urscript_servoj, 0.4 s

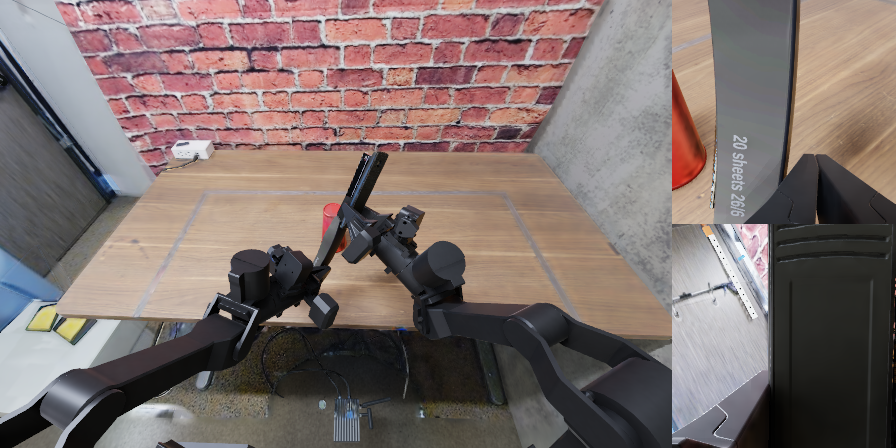R joints 25 102 43 79 -19 38, 402 -2 273, 67 67 32, 72 -49 -49, 31. L joints -21 82 31 31 23 11, 347 49 143, 67 -67 -32, -71 -70 -4, 0. Camera 17 12 637, 69 3 -73, 3 -100 -1
servoj([0.4290, 1.7733, 0.7491, 1.3738, -0.3392, 0.6565]) # right
rq_move(163) # right
servoj([-0.3582, 1.4305, 0.5343, 0.5446, 0.4015, 0.1896]) # left
rq_move(255) # left

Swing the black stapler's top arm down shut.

servoj([0.4275, 1.7732, 0.7491, 1.3740, -0.3391, 0.6565]) # right
rq_move(255) # right
servoj([-0.3074, 1.4578, 0.5975, 0.4891, 0.3912, 0.2183]) # left
